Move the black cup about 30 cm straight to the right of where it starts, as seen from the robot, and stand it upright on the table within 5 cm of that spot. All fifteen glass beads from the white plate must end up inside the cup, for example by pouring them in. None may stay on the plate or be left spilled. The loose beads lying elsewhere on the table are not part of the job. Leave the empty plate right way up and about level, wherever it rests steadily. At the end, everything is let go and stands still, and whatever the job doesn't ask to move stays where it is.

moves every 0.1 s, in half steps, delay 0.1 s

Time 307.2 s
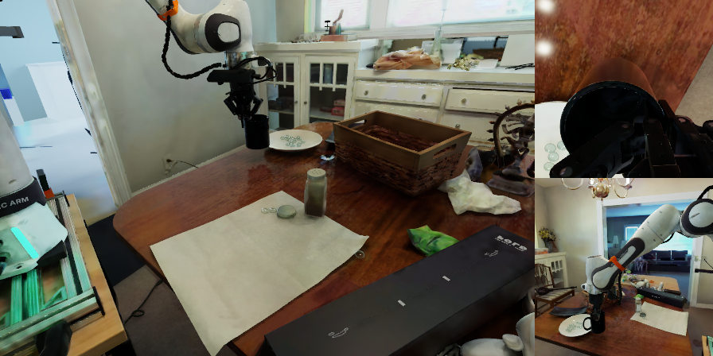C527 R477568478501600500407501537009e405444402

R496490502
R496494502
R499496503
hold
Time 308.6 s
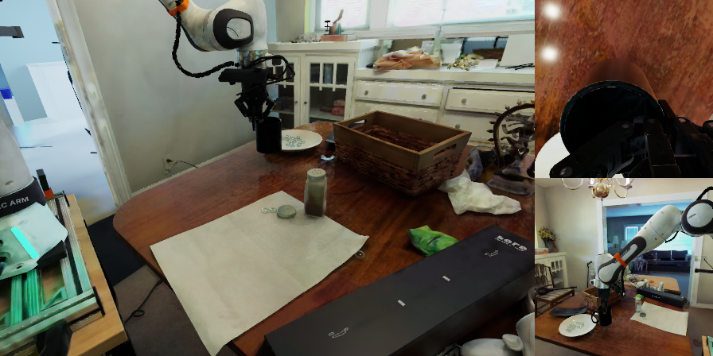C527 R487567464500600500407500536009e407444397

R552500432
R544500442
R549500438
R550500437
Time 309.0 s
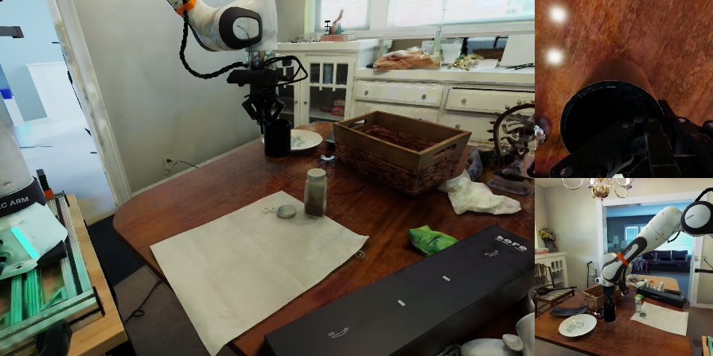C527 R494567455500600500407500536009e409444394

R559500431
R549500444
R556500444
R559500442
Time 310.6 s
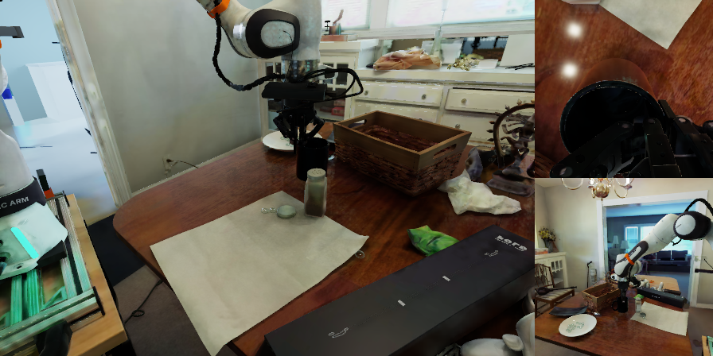C527 R515572423498600499407499536009e418448387

R537538499
R534536502
R532534503
R532534503
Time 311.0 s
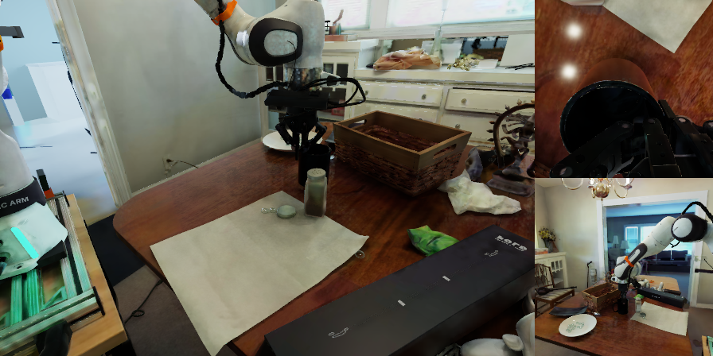C527 R516576422498600499407498536009e420450388

R530532504
R530526504
R530522504
R530518504
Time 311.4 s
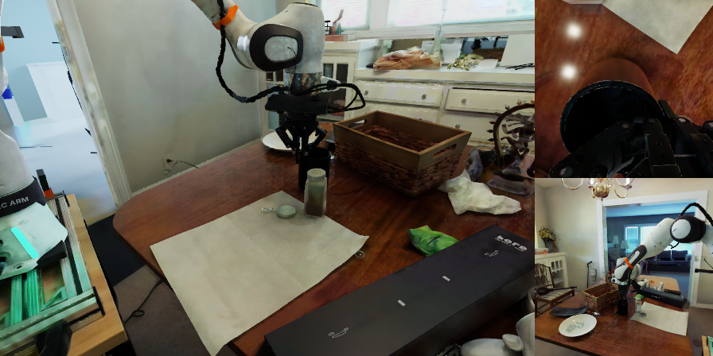C527 R516578422498600499407498536009e421451388

R530516504
R530516504
R529516502
R525514502
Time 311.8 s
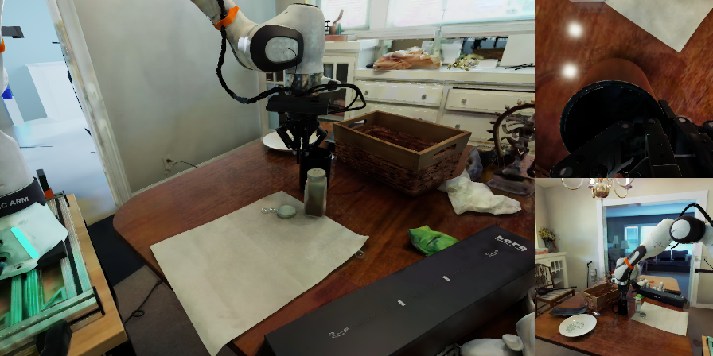C527 R517578422499600500407499536009e422451388

R518512501
R512506501
R509504500
R509504500
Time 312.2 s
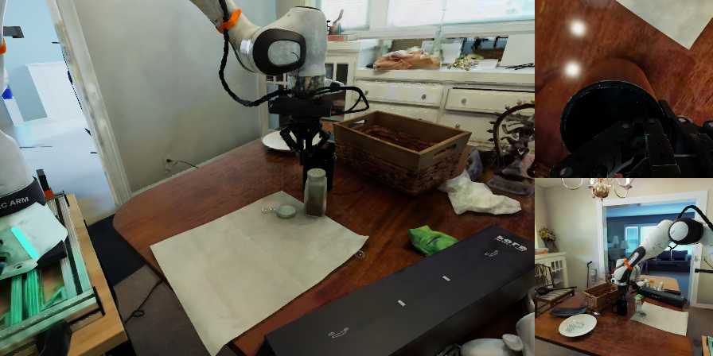C527 R519579422500600500407500536009e423452388

R507504501
R506504499
R506504499
R506504499
R506504499
R506504499
R506504499
R504504500
R503504501
R503504501
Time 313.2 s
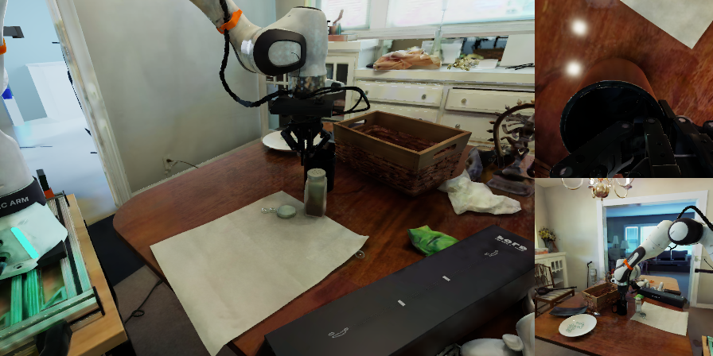C527 R519579422500600500407500536009e423452388

R501504502
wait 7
R500504500498500501525
R500504500498500501525
R500504500498500501524
R497502499498500501514
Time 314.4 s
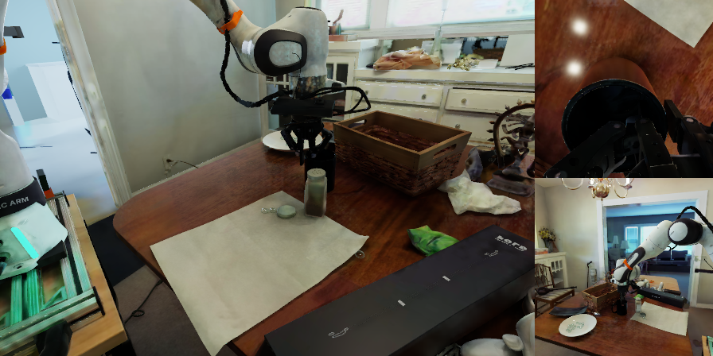C527 R520580422501600500407501536024e423453389

R496502500
R495502498
R497500497
R497500497
R497500497
R497500497
R497502497
R497502497
R497474497
R497446497
R492404502
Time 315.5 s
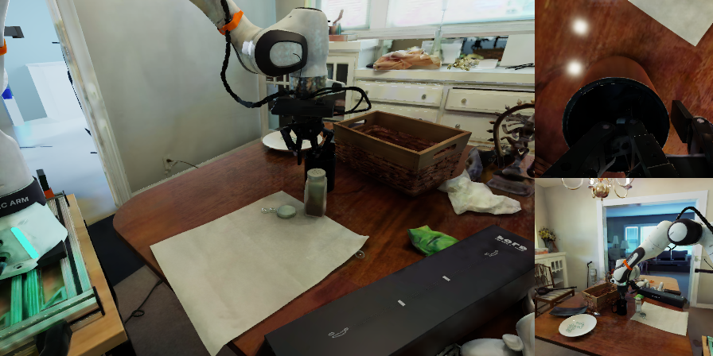C527 R521579423501600500407501536034e423453389

R483368506497500499500
R468384530495500494500
R453416552492502486500
R439454568487504482500
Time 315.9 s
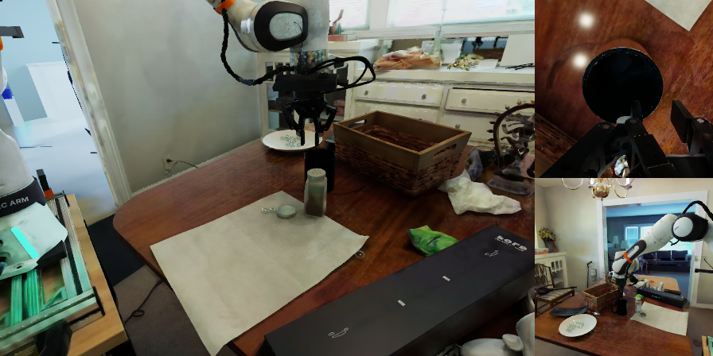C527 R522565427505600501406504535034e419448388

R442486546487504486500
R447500547487504482505
R452502544488506479505
R452500553488506475500
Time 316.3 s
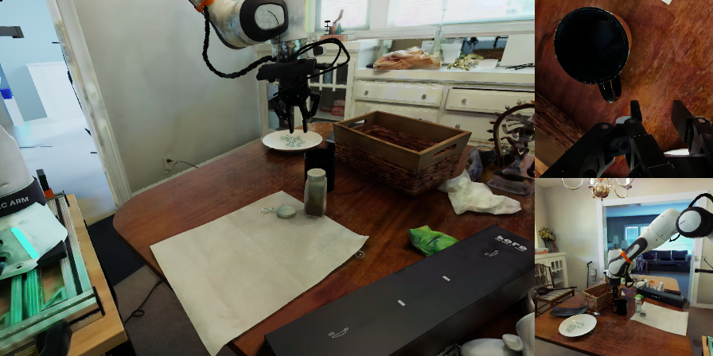C527 R516562438512599496407513534037e413445392

R457496542491504480500
R455494547492504477500
R456494549491504476500
R454494558489506472500
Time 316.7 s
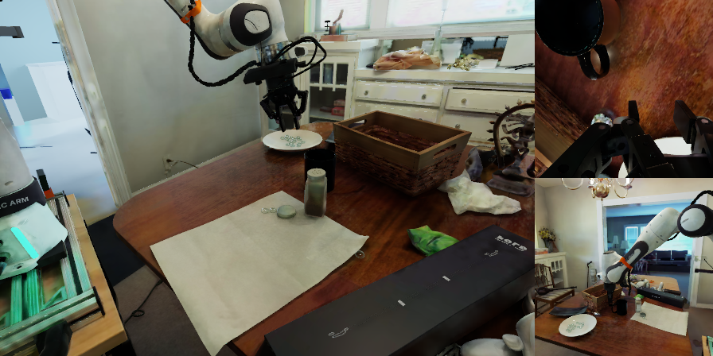C527 R512563448523597491409524533039e410445396

R458494543493506479500
R459496550494504478500
R463496550494504477500
R461498560492504473500
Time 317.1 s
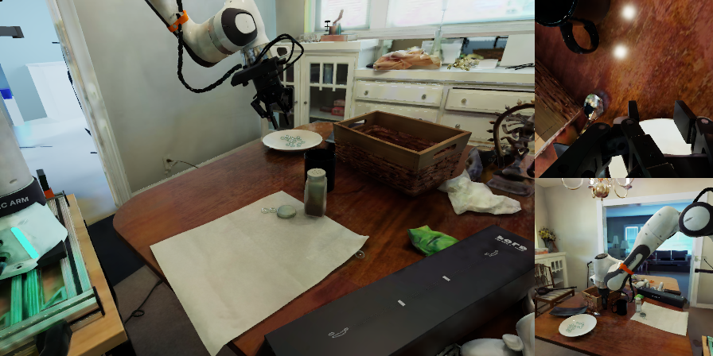C527 R506563459533594487412535532039e406445400

R466500546494504478500
R467506553494504478500
R470506554491506476500
R470506564489506472500
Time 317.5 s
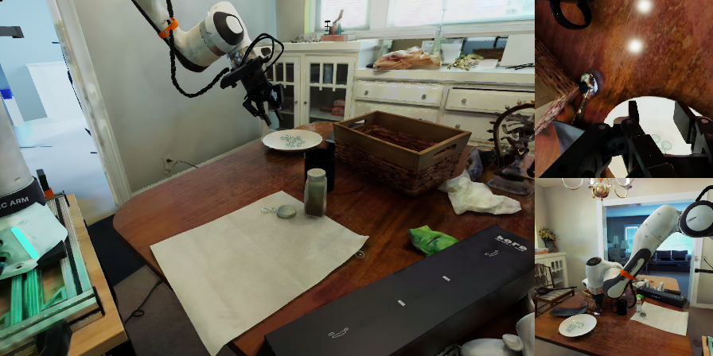C527 R501563469543589485416546530039e403445405

R479504549490506478500
R481506555489506476505
R486508557488506475505
R484510567488506470500
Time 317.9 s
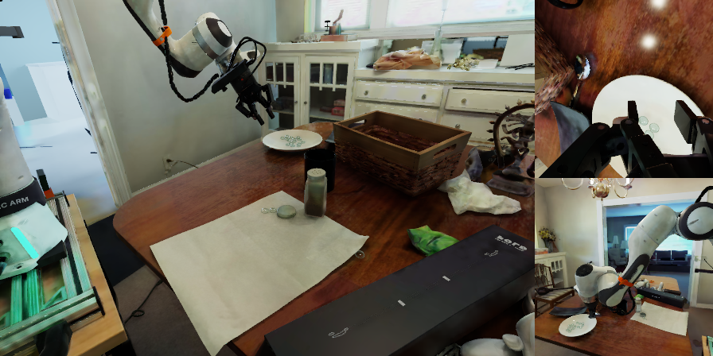C527 R496565479552584482421555528042e400448411

R489510553491506476500
R491516557490506474500
R494522560489506472500
R494526569489506467500
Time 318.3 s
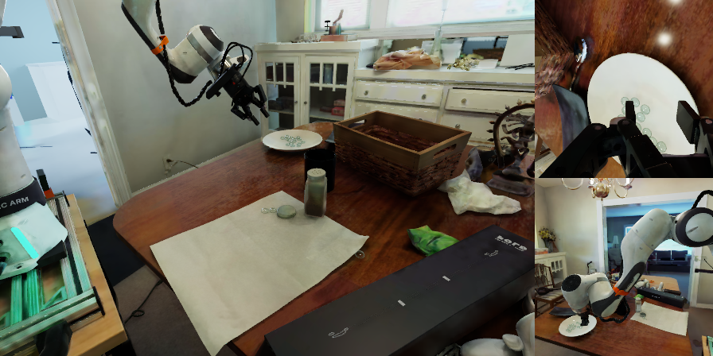C527 R491567489560577478427564526044e398453419

R496522554492506473500
R497526556492506473500
R504526551492506473500
R507524549492506473500
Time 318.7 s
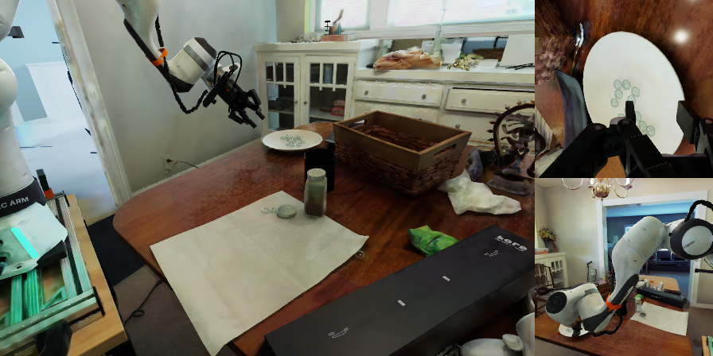C527 R488572498567570475434572523044e396460427

R506524548493504475500
R509518538494504478500
R510512531495504480500
R511506524496506482500
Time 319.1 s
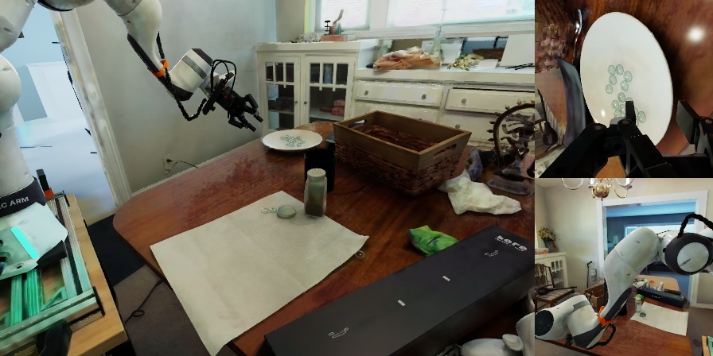C527 R487577505573563473440578520044e394468434

R511502519497506484500
R509502516497504484500
R508502514498504486500
R507502510498504486500
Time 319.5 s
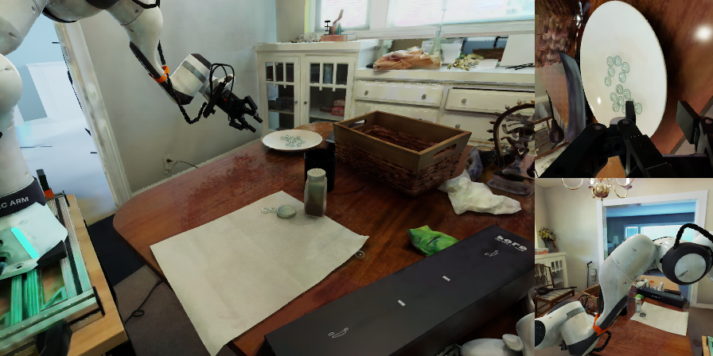C527 R487579509575560471444580519044e393473437

R507502510498504486500
R507498506499504487500
R510496502499504489500
R510492498499504489500
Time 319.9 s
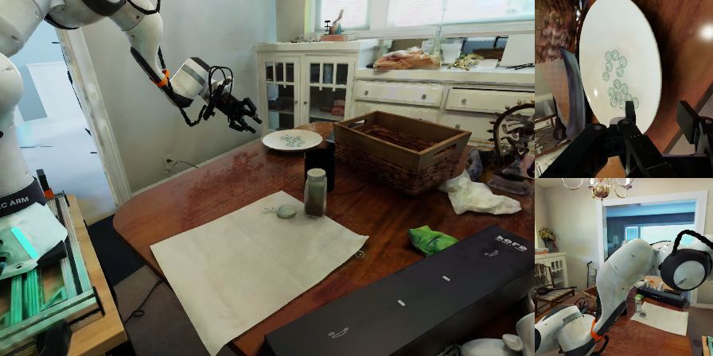C527 R486580511577557471446582518044e393477439

R510490493500506491500
R509490491500506491500
R509490491500506491500
R507492492500504491500
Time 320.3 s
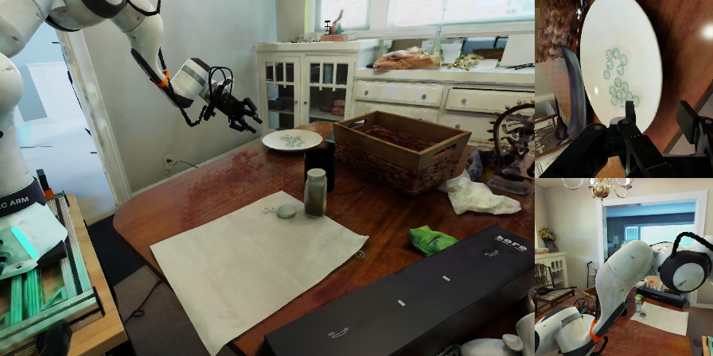C527 R486580512577557471446582518044e393477440

R507492492501504493500
R507492490501504493500
R507492490501504493500
R507492490501504493500
R507492490501504493500
R507492490501504493500
R505494491499504494500
R501498493
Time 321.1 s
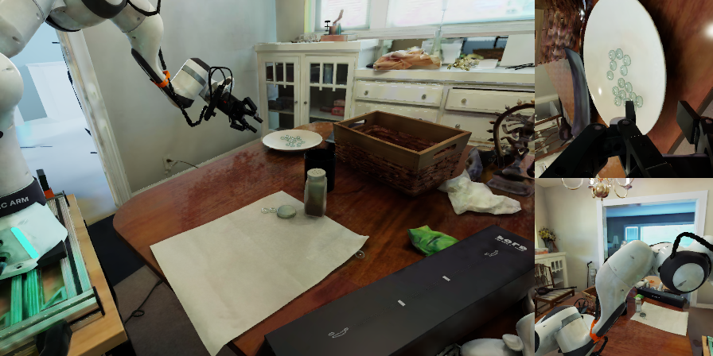C527 R487579511578555470448583519044e393478440

R500500496
hold
hold
hold
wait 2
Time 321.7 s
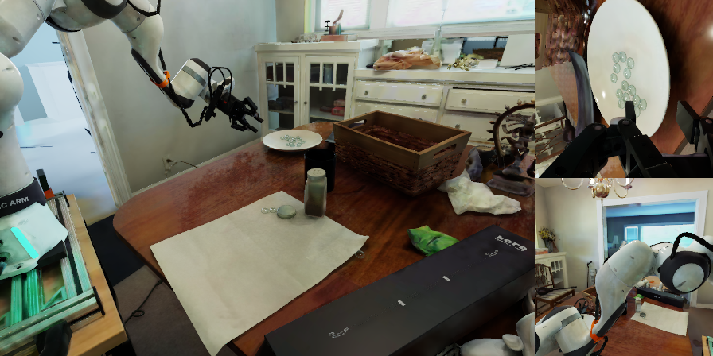C527 R488579511578554469450584519044e393478440

hold
R505520498
R515540493
R526554490500500500494
R539562489503500501494
R548550489503498501491
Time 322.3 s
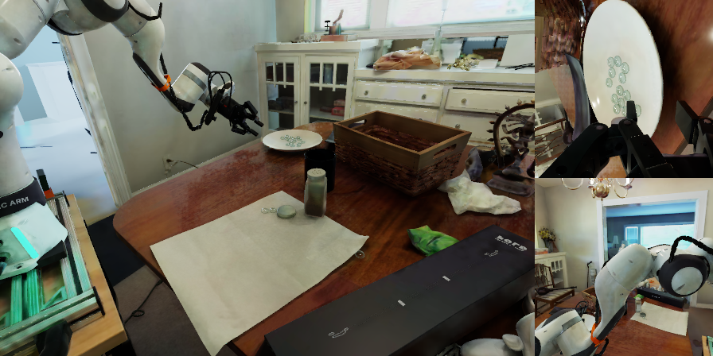C527 R488583509579553468450585519040e393480440

R554538493503498503495
R555526495505496502491
R554518497506496504495
R540514501504496505494
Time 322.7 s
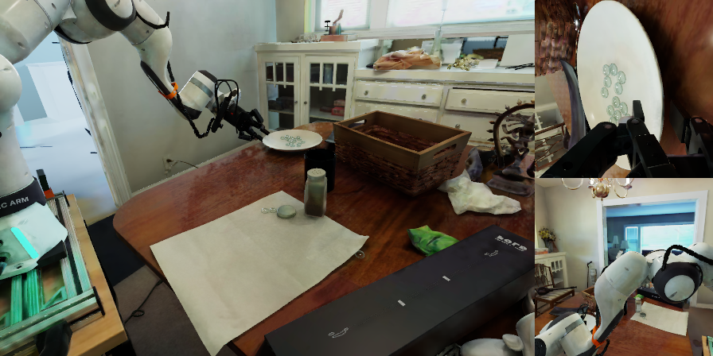C527 R494589506579552467451585519029e396484441

R528510505504496505500
R516504510503494503486
R506498513502494504489
R506498513502494504478
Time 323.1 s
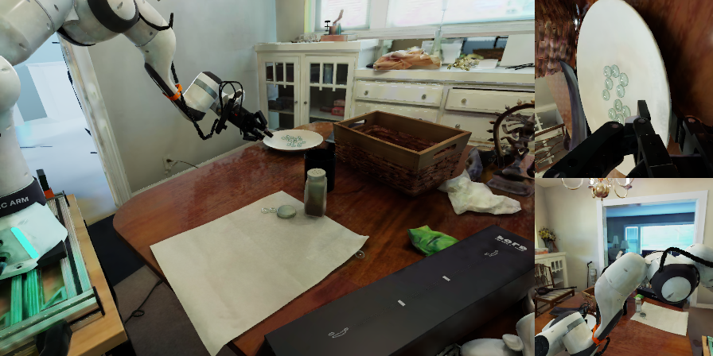C527 R497590505578553467451585520017e398485441

R505496511502494504486
R507496510502496504489
R506498508502496504491
R506498508502496504491
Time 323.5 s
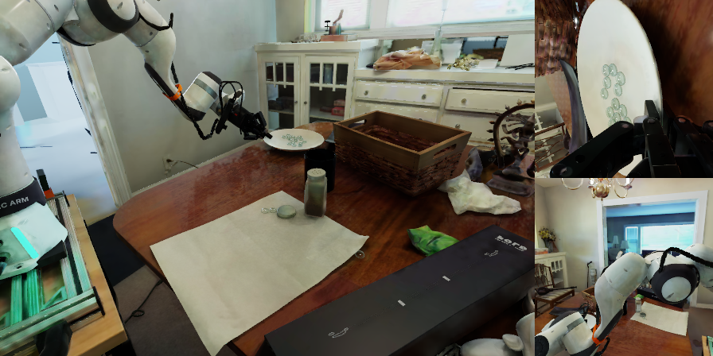C527 R497589505579553468451585520008e398486441

R506498508502496504491
R506498508502496504491
R506498508502496504491
R506498508502496504491
R504498509502496504492
R499484507
R494470505
R485450500498498501492
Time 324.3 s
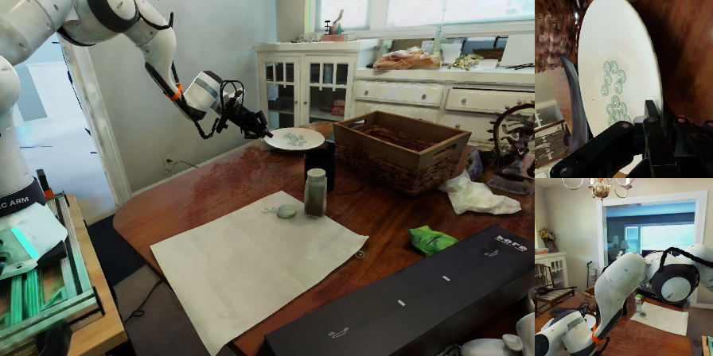C527 R498589507579553469451585520008e398485440

R479430497
R472416487
R468408477497502497492
R469408466497504497492
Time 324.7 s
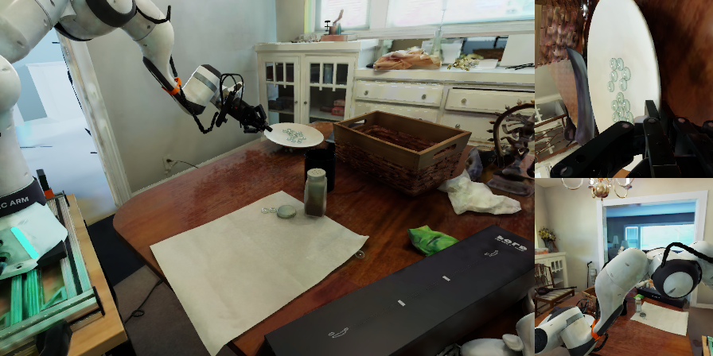C527 R497583509579554471450584520008e397482440

R474410457494504496492
R478418451491504495492
R481426449491504495492
R483436453490504493492
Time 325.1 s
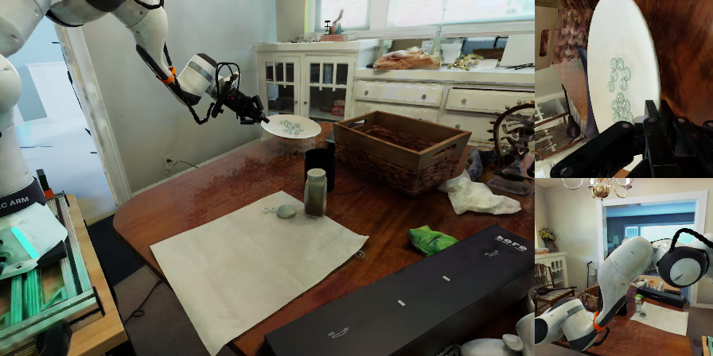C527 R495574508579555472449584521008e395474437

R484442457490504493492
R487452462490504493492
R491458467492504493492
R492460468491504491492
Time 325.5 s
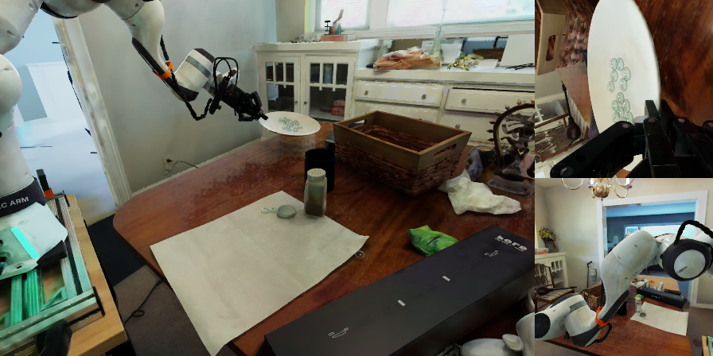C527 R494571506579555472449583521008e394471435

R493462470491504491492
R494462472491504491492
R495462474491504491492
R495460474491504491492
R495460474491504491492
R495460474491504491492
R495460474492504493492
R495462474492504493492
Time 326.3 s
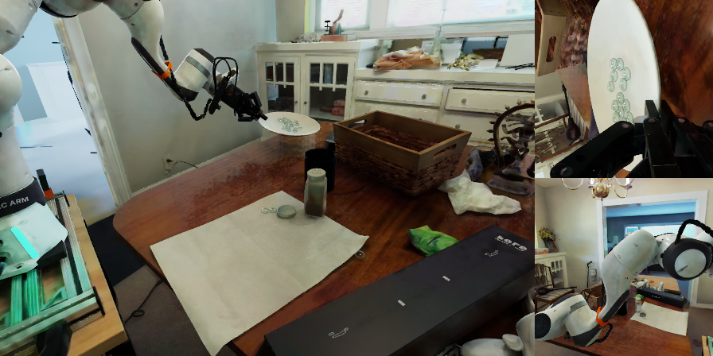C527 R494571506579555471449584520008e394470435

R494466478495502494492
R495472480495502494492
R495474480495502494492
R496476482495502494492
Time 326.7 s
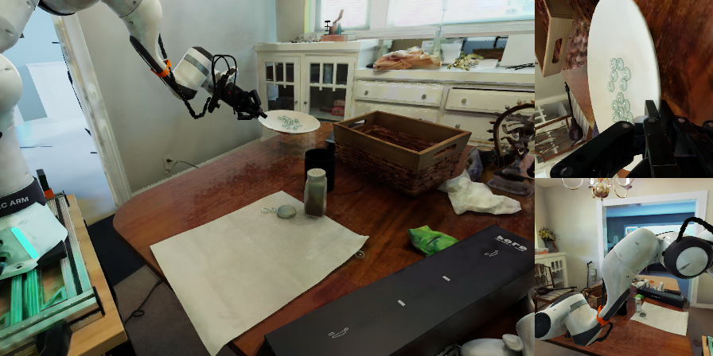C527 R493570505579554471450584520008e394469435

R496476482495502494492
R497476484496504495492
R497476484496504495492
R497476484496504495492
R497476484496504495492
R497478484496504495492
R497478484496504495492
R498480486498502495492
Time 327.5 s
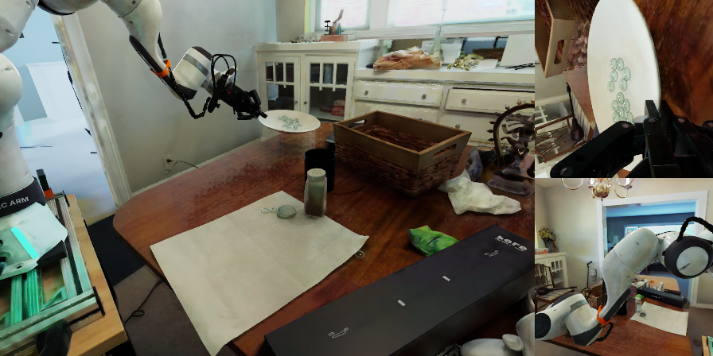C527 R493569504579553470451585519008e393469435

R497482488
R497484488
R497486488
R497486488
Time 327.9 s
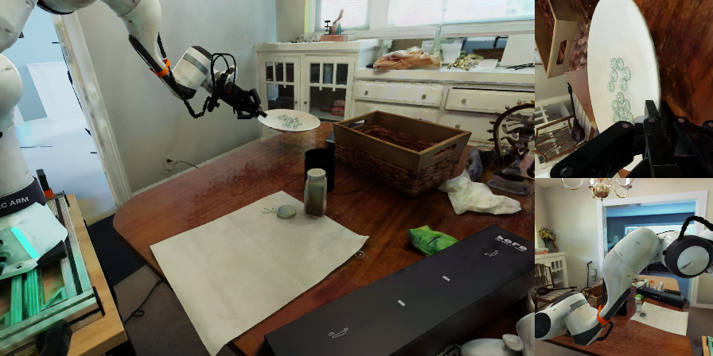C527 R493568504580553470451585519008e393468435

R497486488
R498486490
R498486490
R498486490
R498486490
R498486490
R498486490
R498486490
R498490492
R498494496
hold
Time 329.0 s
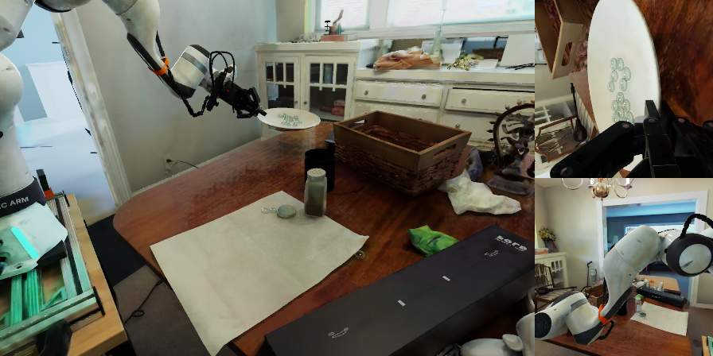C527 R493567503580551469452586518008e393467434

hold
hold
hold
R505486482504504498492
R508472465505508498492
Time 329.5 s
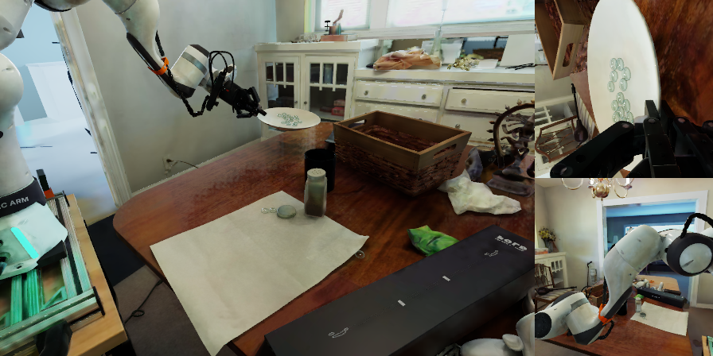C527 R493566503580551469452586518008e392467434

R515450436508512498492
R519434412510514498492
R522434400513516499492
R521442398513514499492
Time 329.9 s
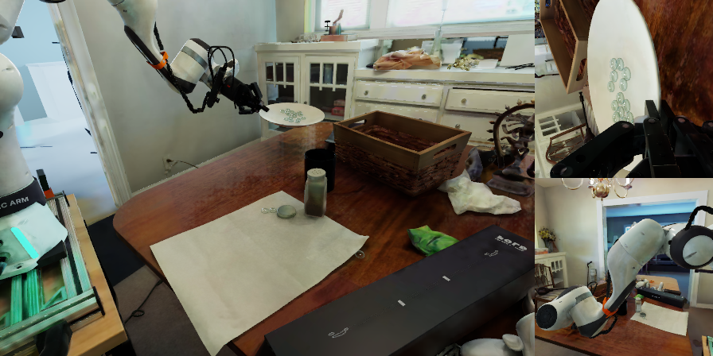C527 R496560495580550466456587524008e392462430

R517456408512512501492
R520470414513510500492
R523480417513510500492
R524488427514508502492
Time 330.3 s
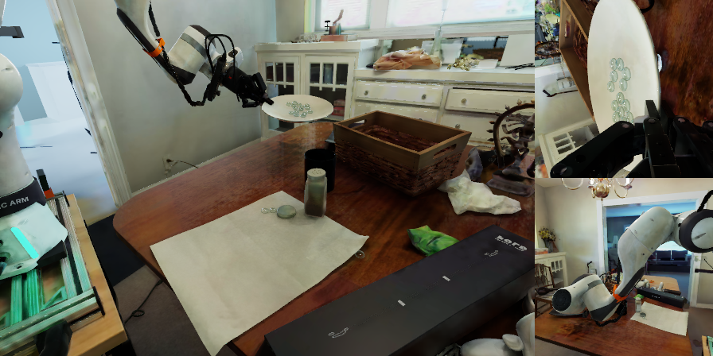C527 R500552480578549461461587531008e392453423

R525494436514506502492
R524496447512504503492
R518498468510502502492
R512500477514498502492
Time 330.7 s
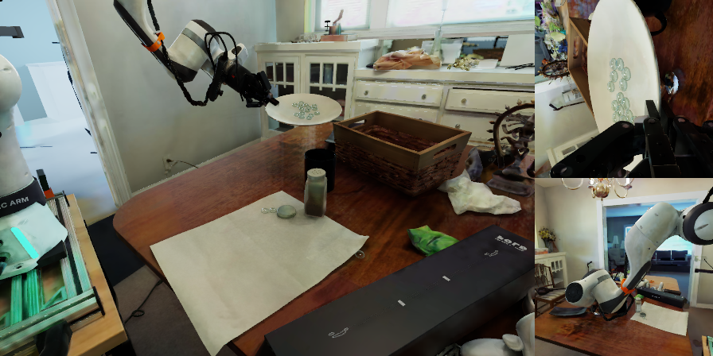C527 R503550468576550458463586536008e392449417

R509500485518496505492
R507500486522496505492
R508498483522496505492
R508496490518496505492
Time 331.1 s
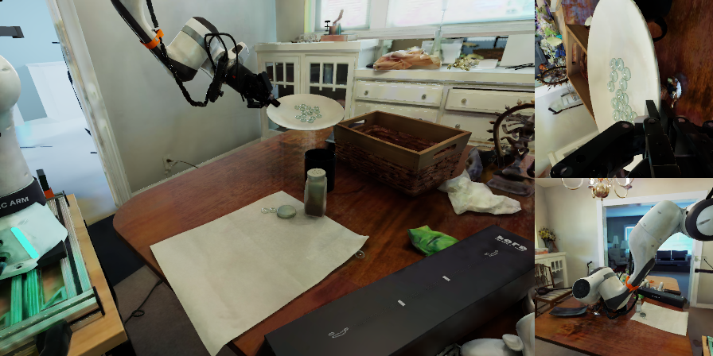C527 R504550464575553461463583542008e393446414

R507496492518496505492
R507498497520496504492
R507498501517496503492
R507496501517496503492
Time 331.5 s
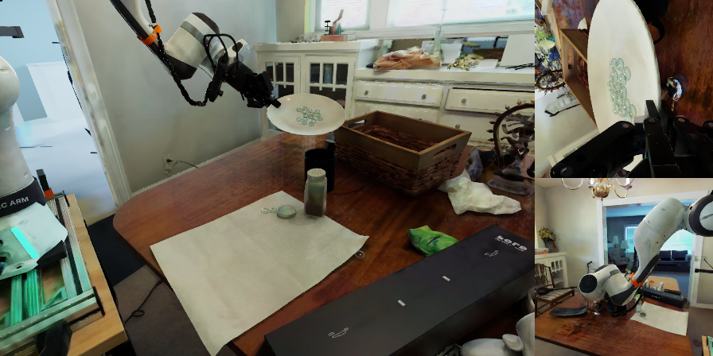C527 R504550461575556464463580547008e392443410

R507496501520496504492
R510494502521494503492
R511494499523494503492
R510492502519496502492
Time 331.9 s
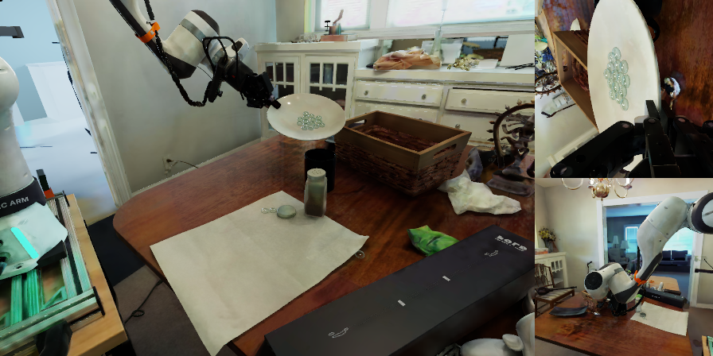C527 R504550459574559468462576552008e392442407

R507494506512496503492
R508494512508496503492
R507494516508496503492
R510494517507496501492
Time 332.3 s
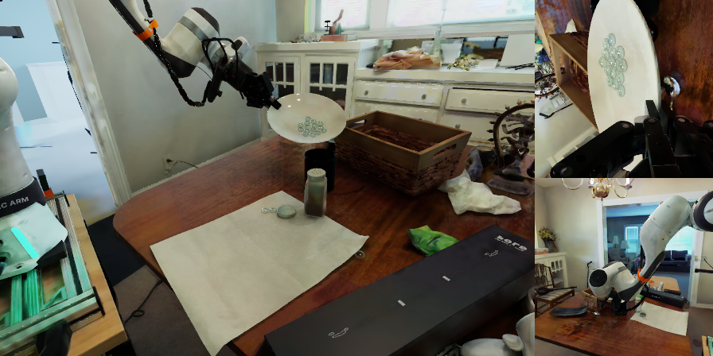C527 R504550458574560471461574555008e392440405

R510494517507496501492
R509494516507496501492
R509494516505496502492
R509494516505496502492
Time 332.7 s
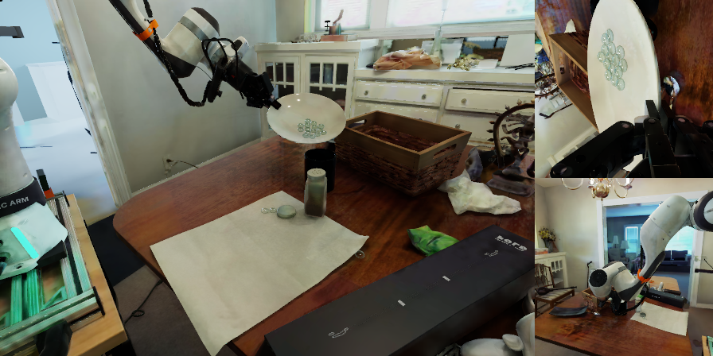C527 R504550458574561471462574556008e392440405

R510494517505496502492
R510494517505496502492
R510494517505496502492
R510494517505496502492
R510494517505496502492
R511494515505496502492
R511494510
R508494507
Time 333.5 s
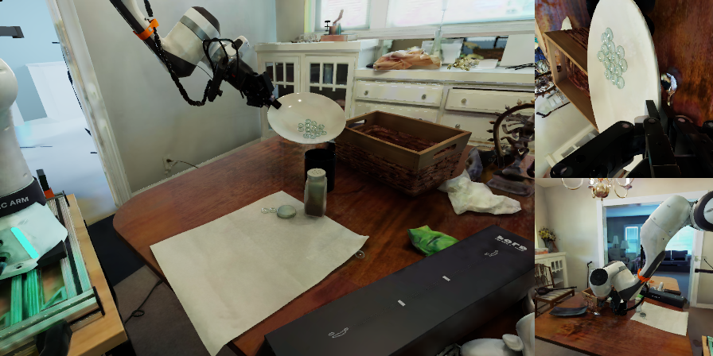C527 R504550459574562473461572557008e392440404

R506496508
R504498509
R504498509
R503498507
R505498506
R505498506
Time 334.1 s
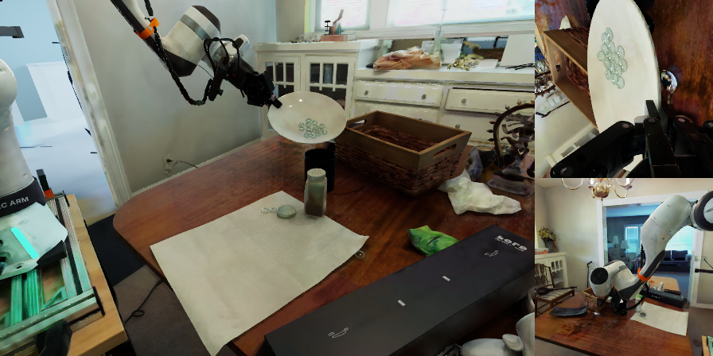C527 R505549459574562474460572557008e393440404

R504498505
R504498505
R504498505
R504500505
R504500505
R504500505
R504500505
R504500505
R504500505
hold
